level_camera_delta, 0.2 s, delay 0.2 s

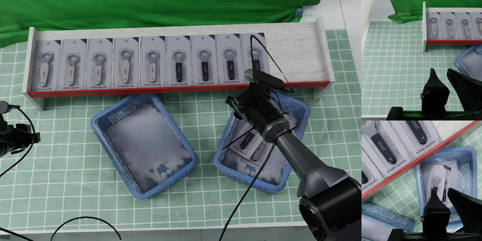R 192 905 352, 20 95 22, 87 -7 -49, 33. L -381 827 286, 0 83 55, 100 -1 2, 33. Camera 1024, 0 94 35, 100 0 0

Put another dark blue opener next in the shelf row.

R499546480487511496501 L500500500500500500501
